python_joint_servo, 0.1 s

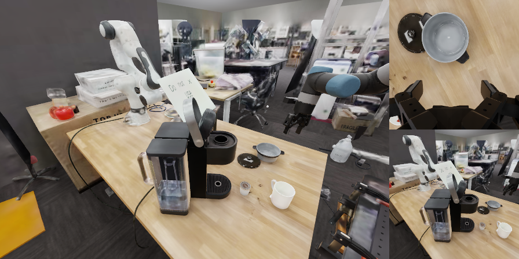R joints -219 -74 116 -127 -80 -24, 488 -165 187, 4 19 -98, -26 -94 -20, 85. Camera 266 594 594, 69 -52 -50, -61 -79 -3
arm.servo_j([-3.820, -1.290, 2.033, -2.222, -1.394, -0.414])
arm.gripper.move(0.085)

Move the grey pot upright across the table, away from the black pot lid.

arm.servo_j([-3.849, -1.081, 1.919, -2.284, -1.363, -0.536])
